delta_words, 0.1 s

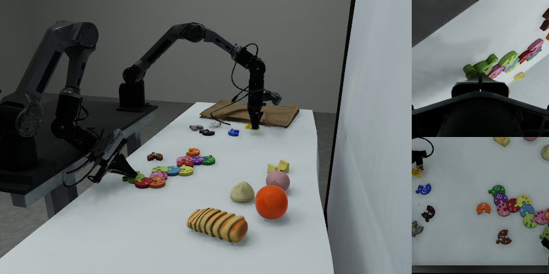R -208 435 899, 79 61 1, 42 -56 72, 0. L 187 419 1304, 0 100 0, 5 0 100, 49. Camera 459, 0 34 94, 100 0 0

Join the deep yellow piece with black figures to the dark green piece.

R left 3 down 4 tipleft 2 L left 37 up 7 near 52 tipaway 1 cw 27 close 43
